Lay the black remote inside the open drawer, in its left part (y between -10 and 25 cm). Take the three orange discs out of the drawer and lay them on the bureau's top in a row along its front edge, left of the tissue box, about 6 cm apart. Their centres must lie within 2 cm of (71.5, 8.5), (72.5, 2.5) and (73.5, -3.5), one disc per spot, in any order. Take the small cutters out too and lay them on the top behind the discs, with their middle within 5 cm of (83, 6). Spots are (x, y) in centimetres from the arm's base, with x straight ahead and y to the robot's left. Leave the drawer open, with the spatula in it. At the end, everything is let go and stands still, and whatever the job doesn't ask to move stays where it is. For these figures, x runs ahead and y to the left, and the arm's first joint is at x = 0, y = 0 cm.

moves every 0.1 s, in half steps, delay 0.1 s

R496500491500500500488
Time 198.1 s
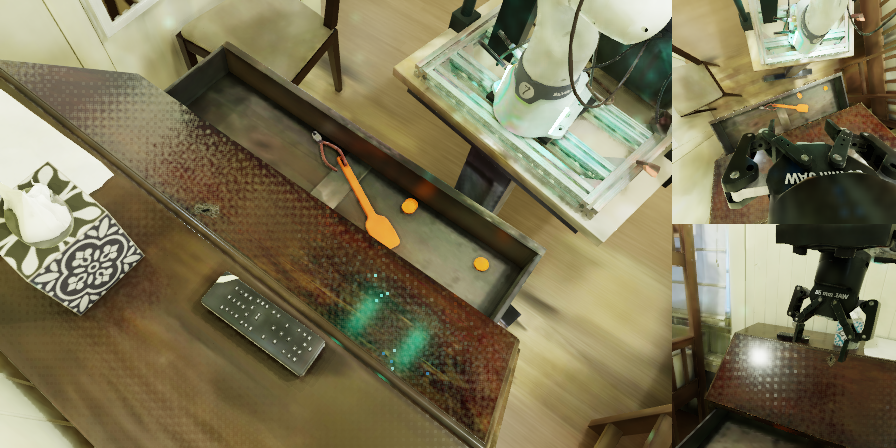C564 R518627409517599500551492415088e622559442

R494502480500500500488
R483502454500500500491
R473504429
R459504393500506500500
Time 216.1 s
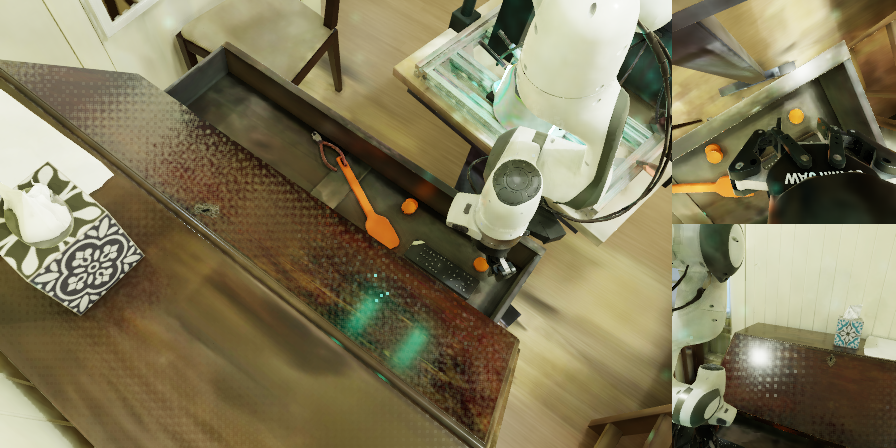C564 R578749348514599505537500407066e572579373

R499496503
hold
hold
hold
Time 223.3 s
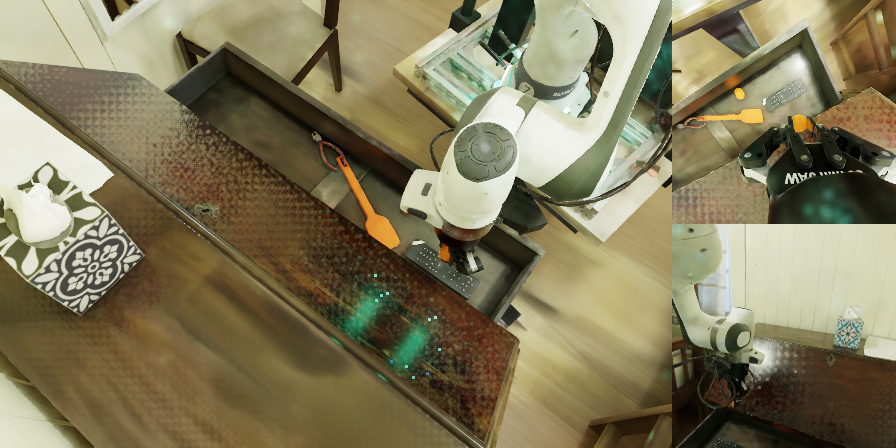C564 R548704333510599506537502407030e588559402

R368380420498500494490
R368384416
R363390412
R358398408
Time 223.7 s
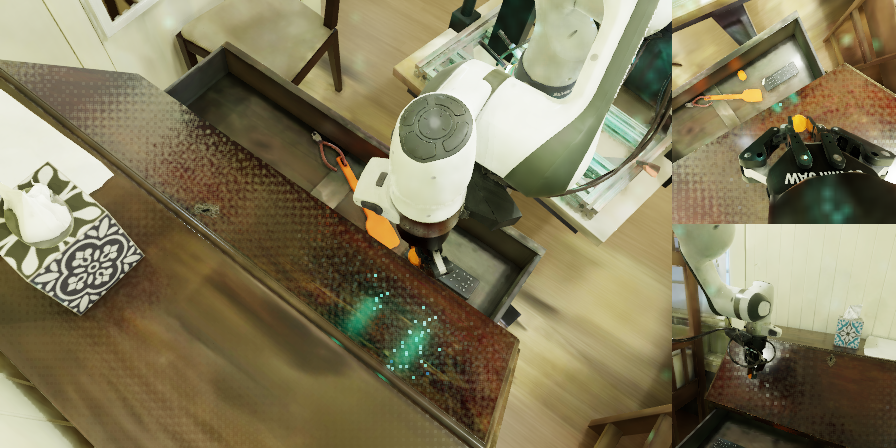C564 R531683324512599504537499407030e587559404

R351406405
R347418406
R344428405
R347442410506500501490
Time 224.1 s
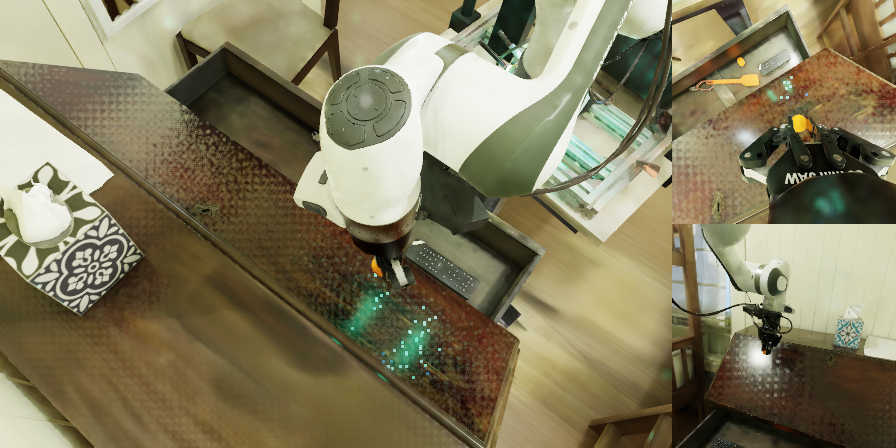C564 R515665312514599502537497407030e580562399

R352454414506500501490
R364472421508500502490
R373484427508502502490
R386502435507502503490
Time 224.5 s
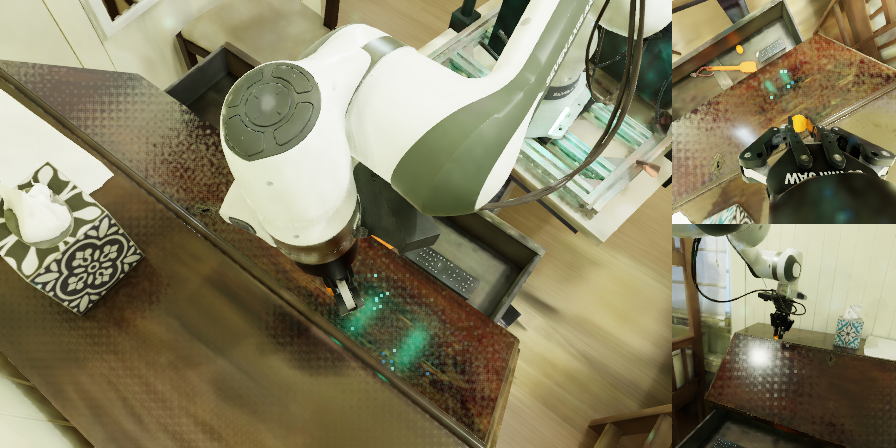C564 R500653302515599502537496407030e570570390

R396516443507502503490
R411532454507502503490
R424542462508502504490
R436550473506502505490
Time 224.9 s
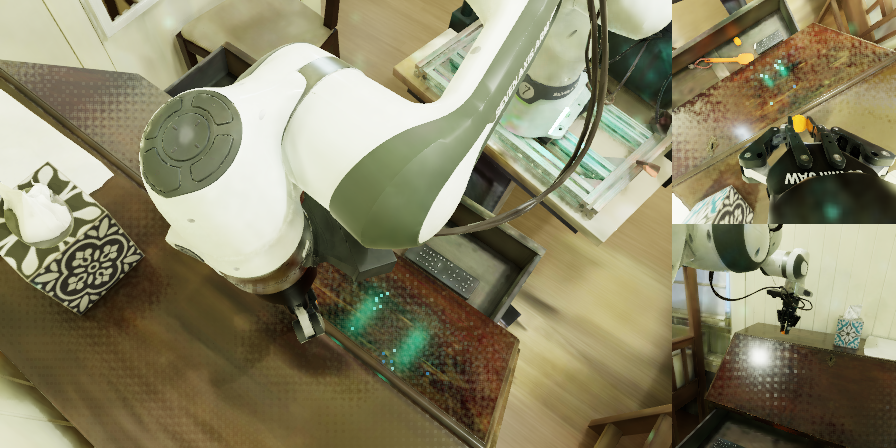C564 R490652294516599502537496407030e561580382

R448556480506502505490
R458552488506502505490
R464546493506502505490
R469542497507502507490
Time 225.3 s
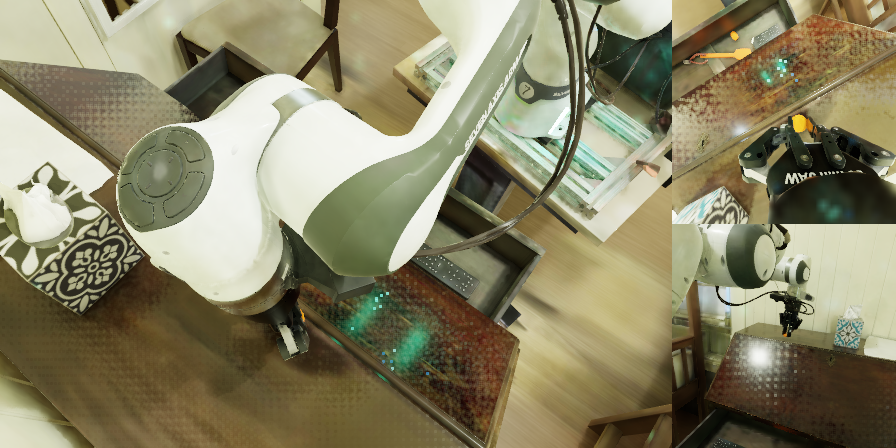C564 R487656291516599502537496407030e557586378

R470538499506502508490
R470534499506502508490
R470530499506502508490
R470530499506502508490
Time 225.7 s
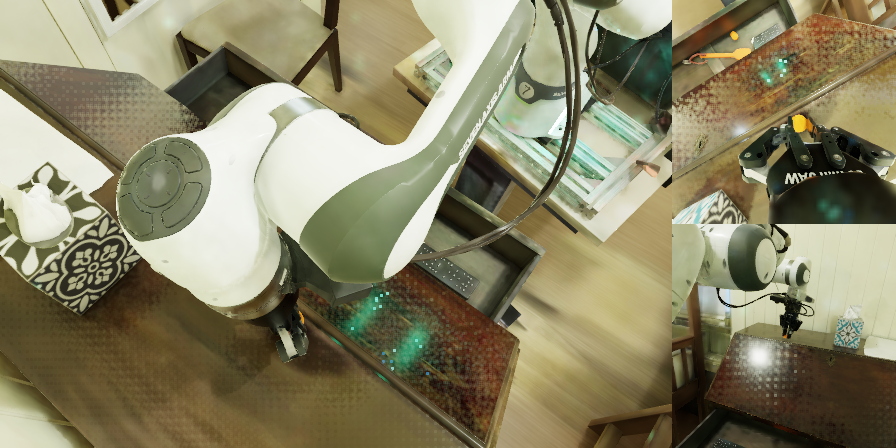C564 R486658291517599503537496407030e557587378

R470530499506502508490
R470530499506502508490
R472526495503502508490
R479518490502502506490
R487508492
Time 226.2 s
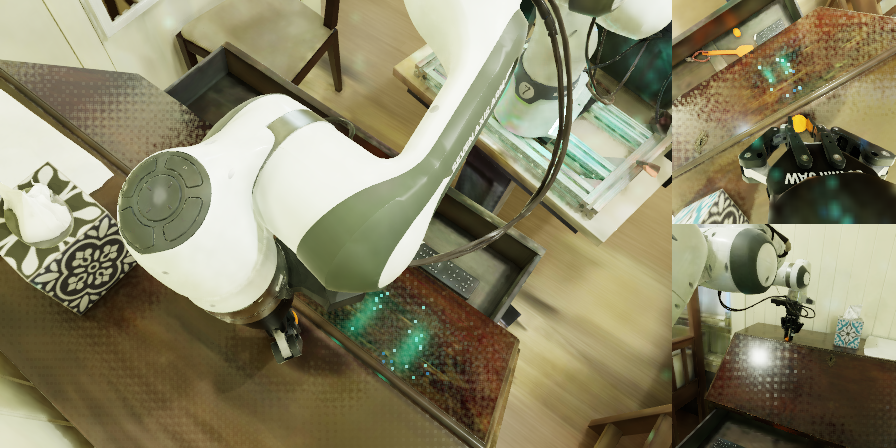C564 R484661292515599505537499407030e556588377

R494500495
hold
hold
hold
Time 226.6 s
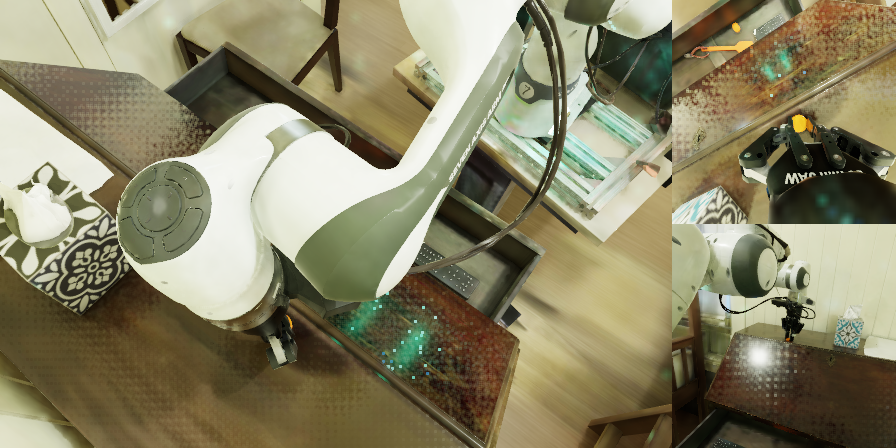C564 R482662291513599505538500407030e556590376

hold
hold
hold
hold
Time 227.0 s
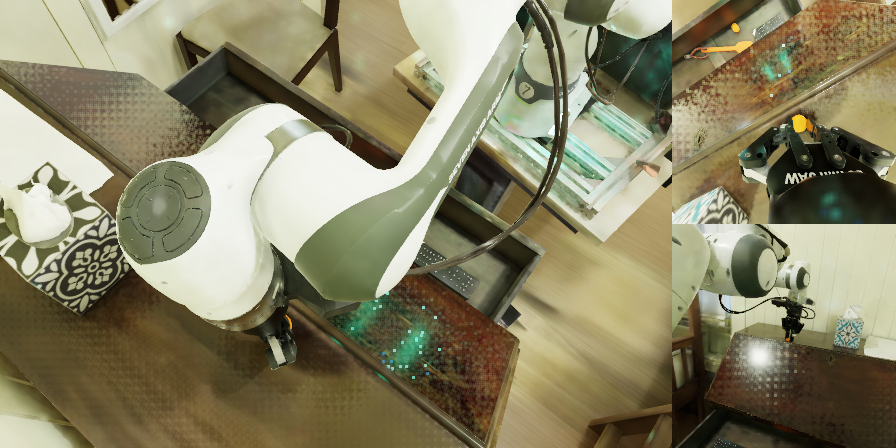C564 R482662291513599505537500407030e556590376

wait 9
R502498503500500500516
R502498503500500500516
R502498503500500500516
R502496503500500500509
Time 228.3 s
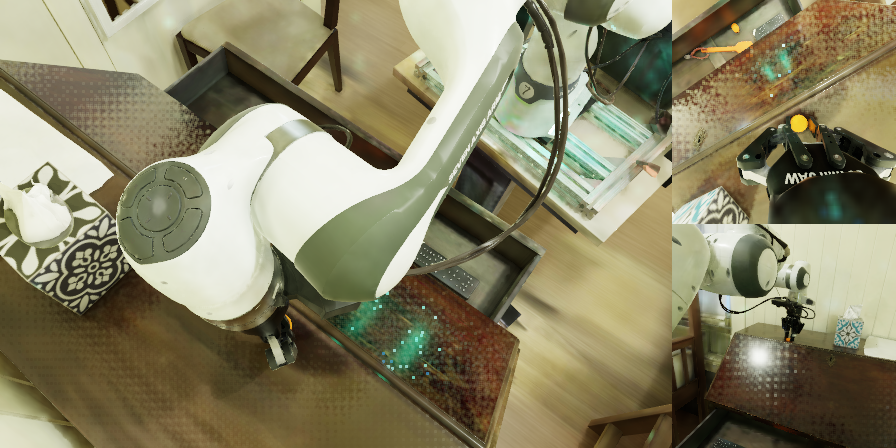C564 R482662291513599505537500407042e556590376

R501486502
R499474503
R503448512
R507426522
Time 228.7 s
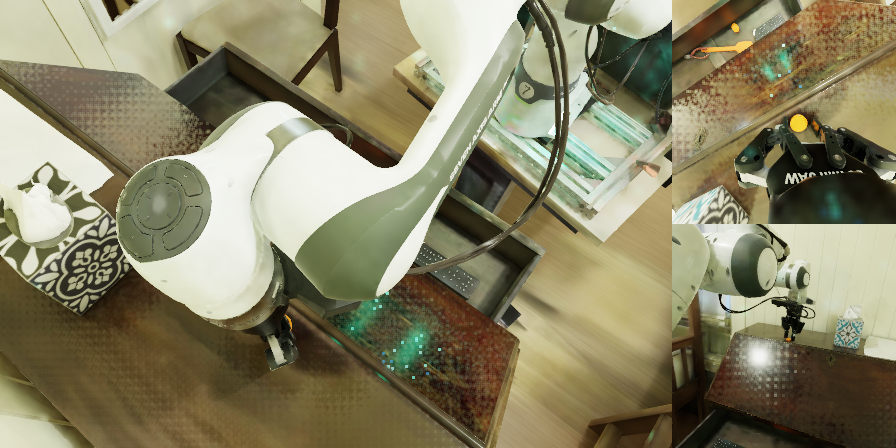C564 R482661291513599505537500407046e556589376

R530430562
R552444598
R579488637
R597524661
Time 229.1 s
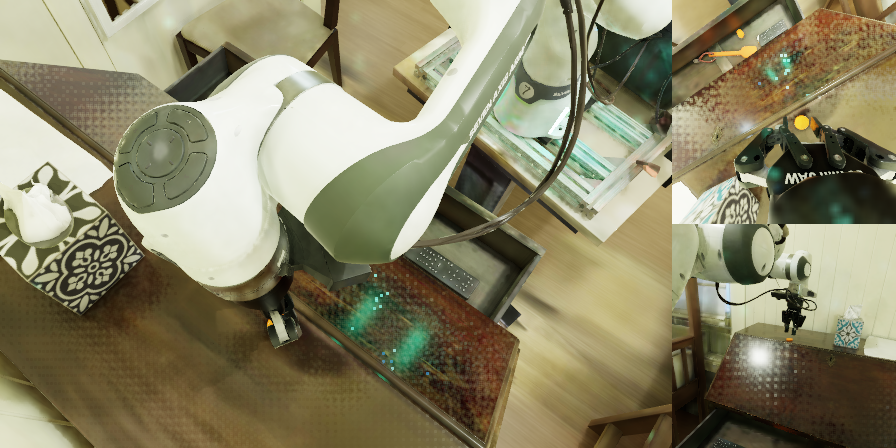C564 R484652297512599505536500407046e560582381

R614562674499496496500
R634606690503494491500
R653656701507494486500
R663692704510494483500
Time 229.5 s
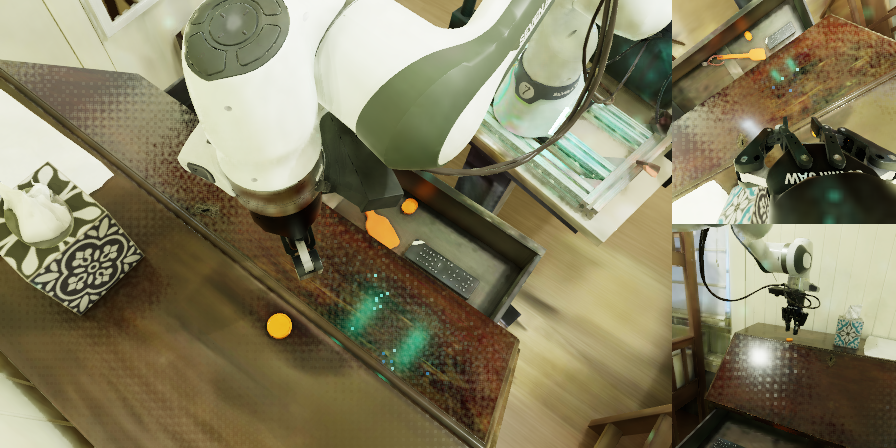C564 R490648313506600500535498406046e572566395

R662706699509494482500
R655696689507494486500
R634666668500494490500
R608630644496494498500
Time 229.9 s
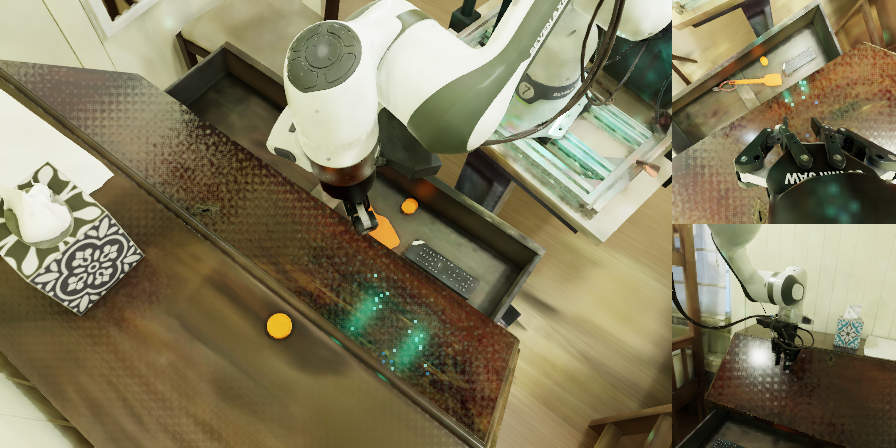C564 R510676340513599508536502407046e583559406

R590612625493494500500
R580610617491494501500
R571618609492494503500
R565626603494496502500
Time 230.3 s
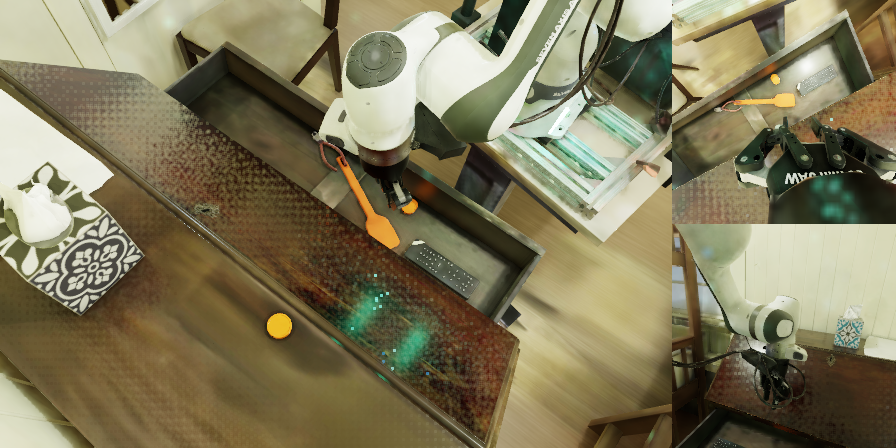C564 R524697360514599508537502407046e588557412

R557632592494496502500
R548638581496496501500
R533638562496496501500
R521640549
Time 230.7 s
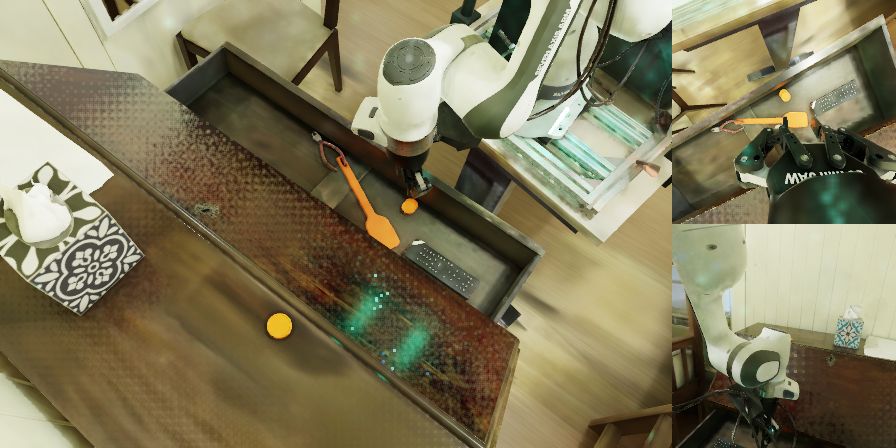C564 R536716375513599507538501408046e585558410

R507632532
R498628518
R491612504
R487600495
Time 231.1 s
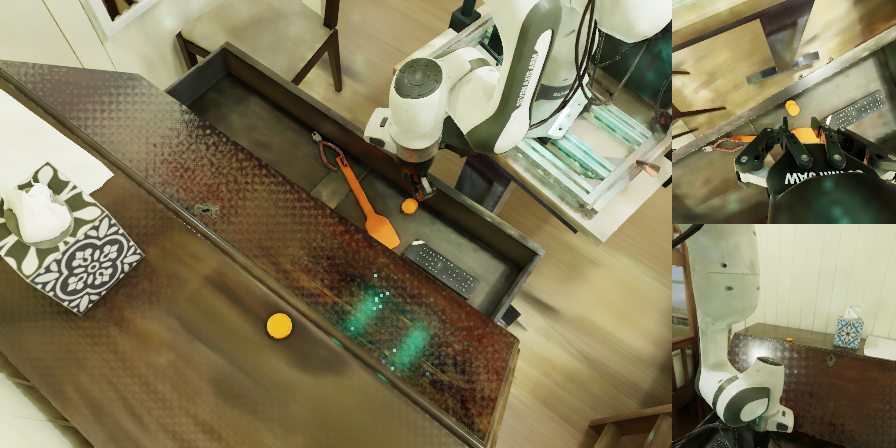C564 R541733383512599506538501408046e571564401

R481580486
R477564484
R476546482
R474530484
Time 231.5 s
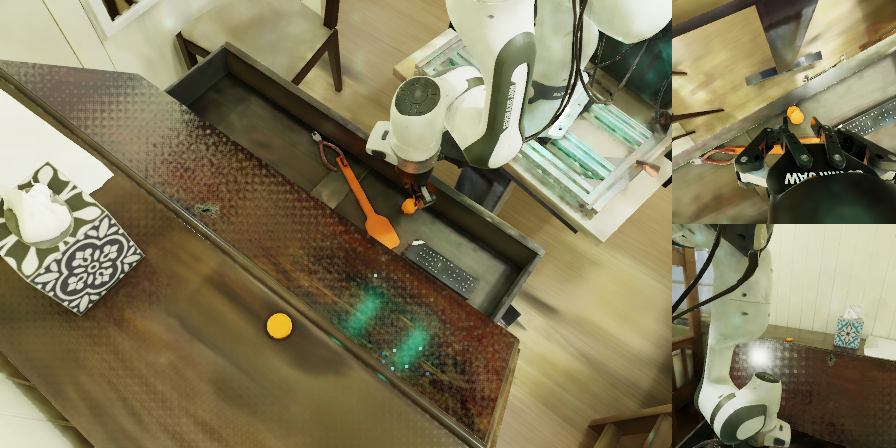C564 R542743384513599507538502408046e561572396

R474520484
R474514484
R475512485
R477512484
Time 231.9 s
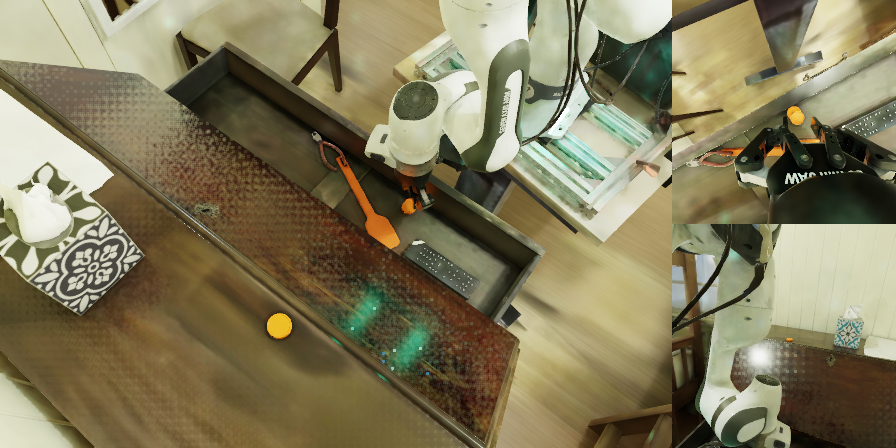C564 R542744383513599507538501408046e559574394

R479512487
R487512492
R495508496
R500504500
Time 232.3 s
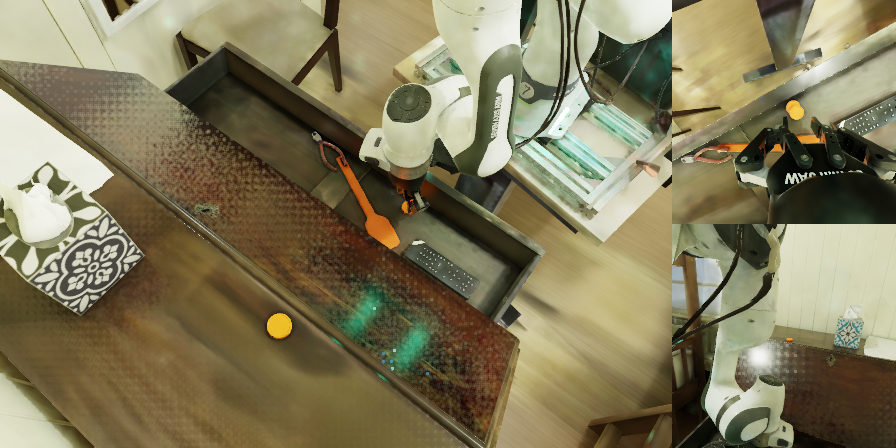C564 R539746382513599506539500408046e558575394

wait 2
R500496500
R500496500
R500496500
R500496500
R500496500
R500496500
R500496500
R500496500
R500496500
R501496502
R503496501
R503496501
R504498502
R504498502
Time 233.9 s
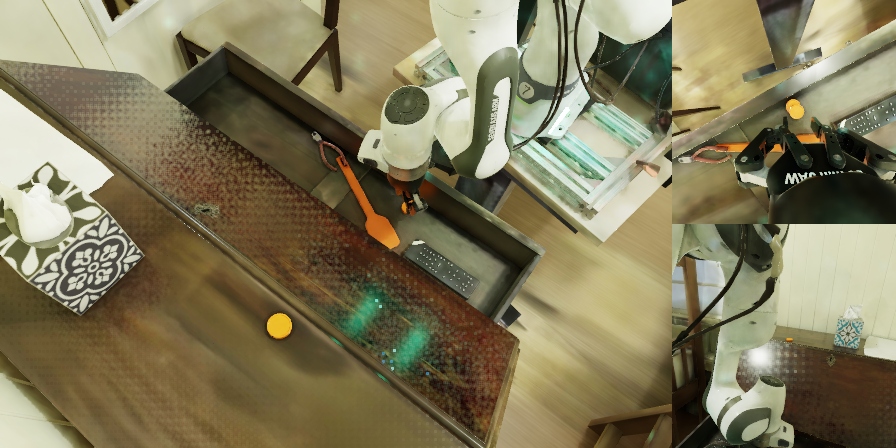C564 R539746381513599505539500408046e557576394

R504498502
R504498502
hold
hold
hold
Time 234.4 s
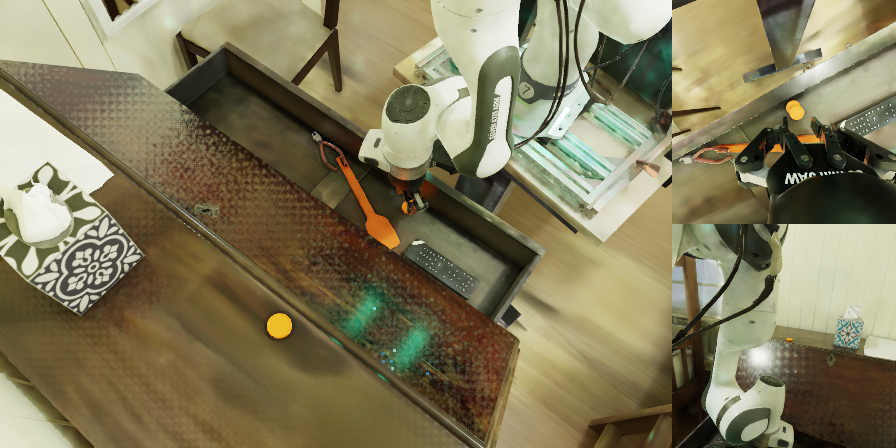C564 R539746382513599506539500408046e557575394

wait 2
R502508499
R503516501
R503528501
R506538501
R506544501
R504548499
R502546499
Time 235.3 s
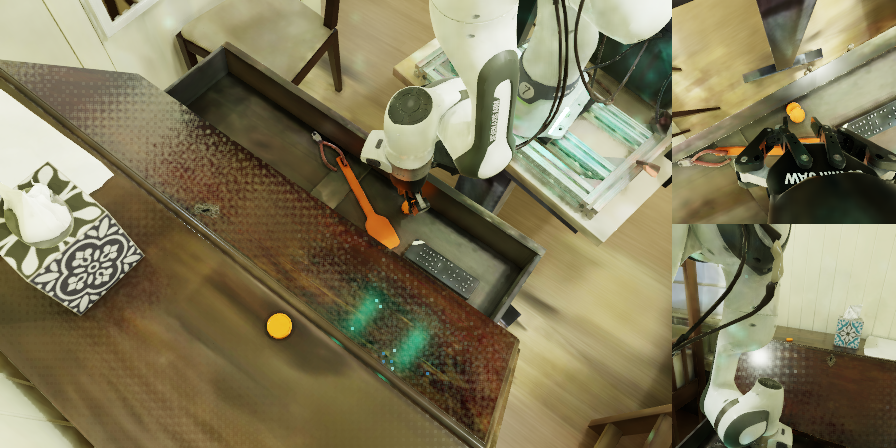C564 R540748382513599506540500408046e556577393

R498542497
R494538495
R491536494
R491530494
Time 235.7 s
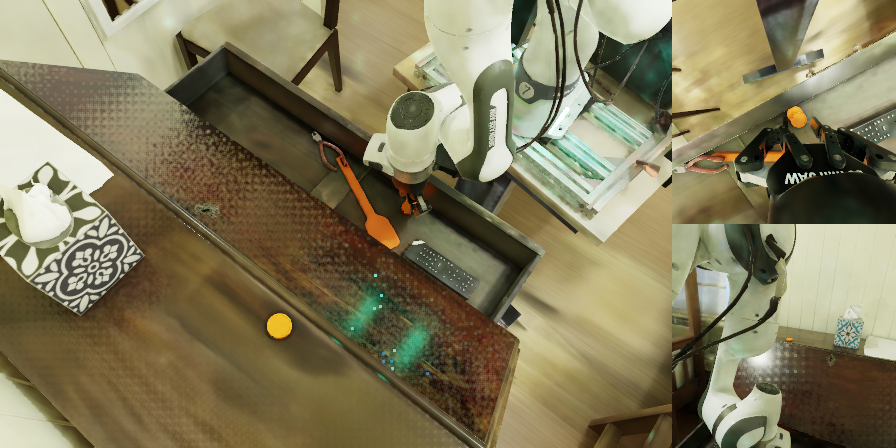C564 R541751383513599506540501408046e553580392

R491526494
R491522494
R492520496
R492520496
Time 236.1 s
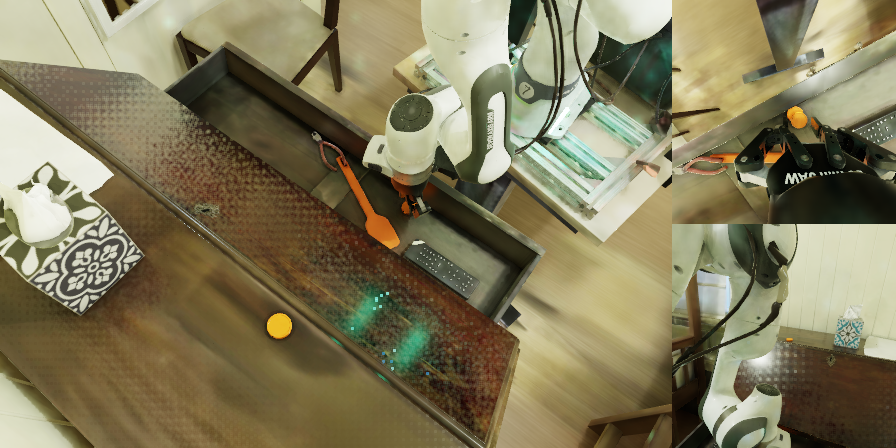C564 R541752383513599506540501408046e552581391

R495518496
R496516498
R499510498
hold
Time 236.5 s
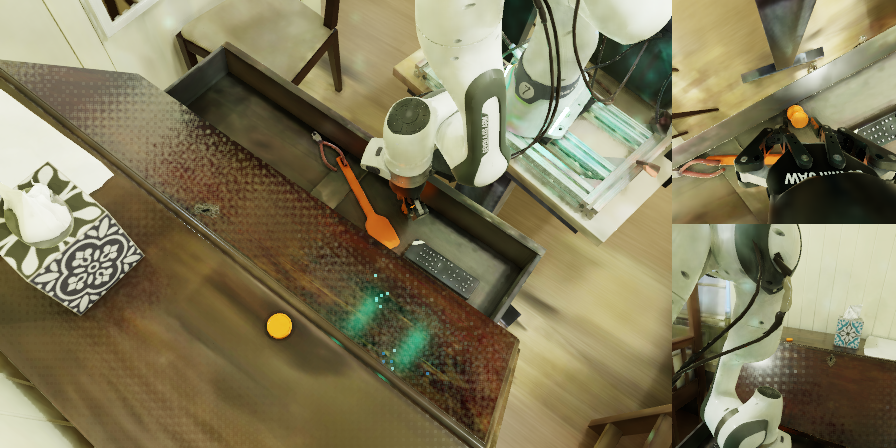C564 R541754382513599506539500408046e550583391

hold
R500494500
R500494500
R500494500
R500494500
R500494500
R500494500
R500494500
R500494500
R501494502
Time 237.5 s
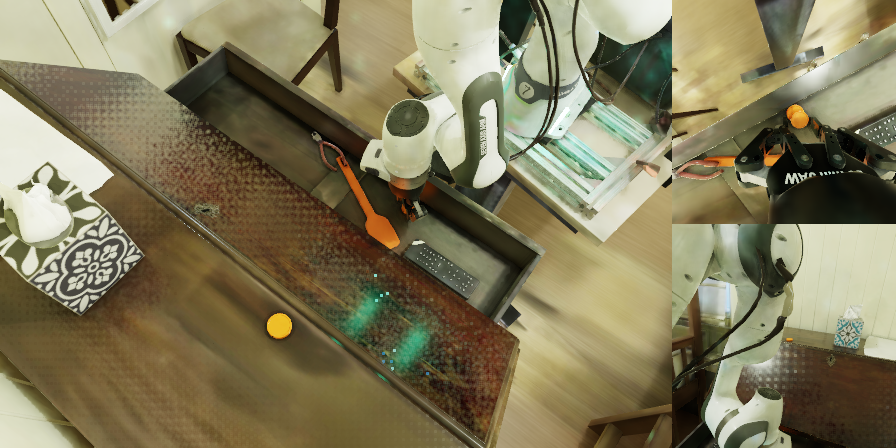C564 R540755382513599506539500408046e549584390

R501496502
R504496502
R505498504
R505498504
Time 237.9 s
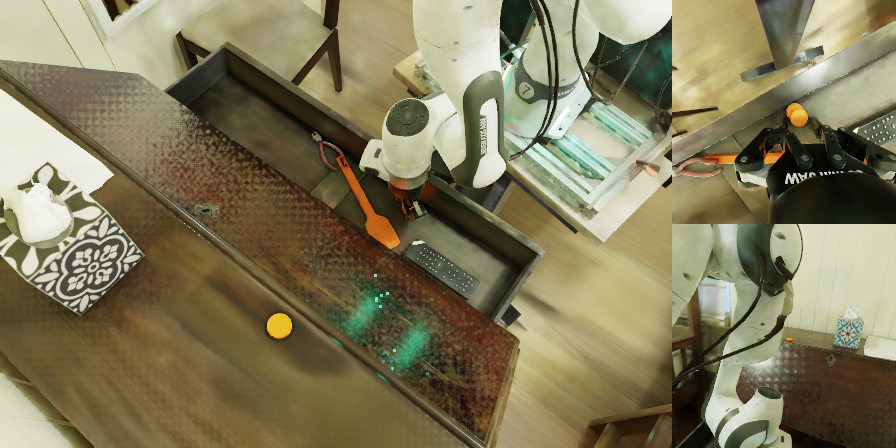C564 R540755382512599505539500408046e550584391

R505498504
hold
hold
hold
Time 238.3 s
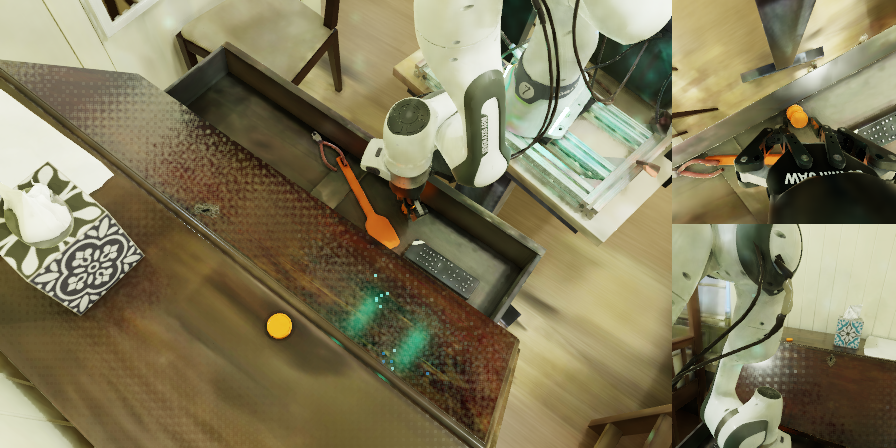C564 R541754382513599505539500408046e550583391

hold
hold
R500502500502500499460
R500502500502500499460
R500502500502500499460
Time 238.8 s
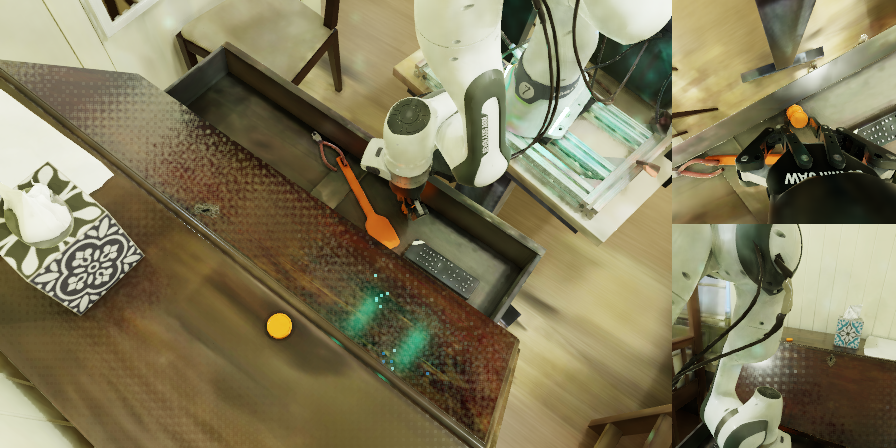C564 R541754382513599505539500408038e550583391

R500502500500500500468
R497502499500500500470
R497502499500500500470
R497490499500500500470
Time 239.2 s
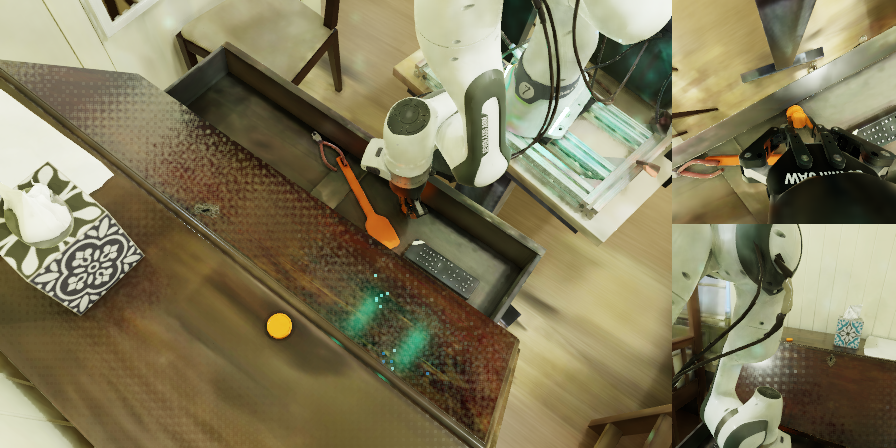C564 R541754382513599506539500408030e550583391

R494480499
R488454493
R482430488
R470400474
R463378463
